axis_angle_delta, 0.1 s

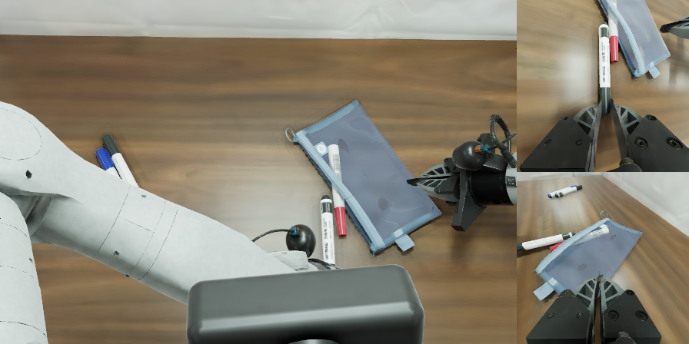R 379 -235 32, 33 63 -70, 89 -46 0, 0. L 241 -91 20, 29 -34 -90, -5 -94 34, 15. Camera -5 27 966, 41 -3 -91, -8 -100 0

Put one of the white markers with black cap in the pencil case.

right position: 0.0 0.0 0.0
left position: 2.3 -0.1 -0.4; rotation: -0.08 -0.10 0.99 0.7; gripper: 0.0
